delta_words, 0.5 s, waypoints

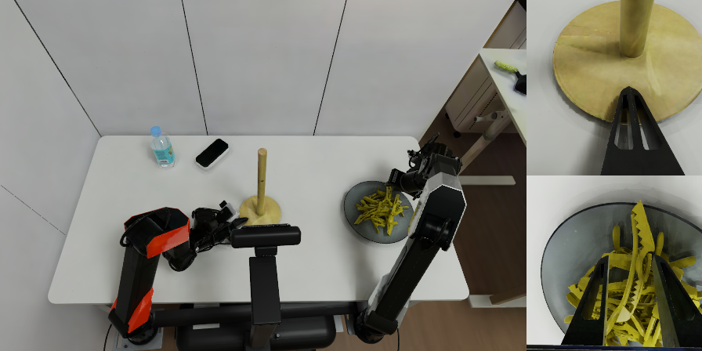R 431 885 530, -23 90 37, 89 34 -29, 29. L -38 937 434, 74 39 54, 59 1 -81, 0. Camera 953, 2 84 54, 100 -2 0

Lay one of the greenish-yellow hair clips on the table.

R right 3 down 22 away 3 tipnear 10 ccw 3 tipleft 3 open 1 L left 4 down 18 near 5 tipnear 2 tipleft 2
